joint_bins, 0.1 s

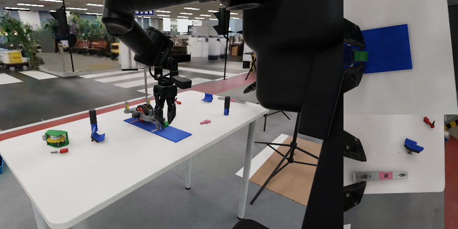R joints 36 -54 -34 -90 -45 30 31, 368 -604 71, 69 13 -71, 12 -99 -7, 40. L joints -90 19 -115 -85 -18 -24 -60, 408 21 44, 1 0 -100, 10 99 0, 33. Camera -232 644 403, 65 -68 -34, -72 -70 0

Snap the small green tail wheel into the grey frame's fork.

125 128 133 131 131 123 128 107 128 128 128 128 128 128 128 0
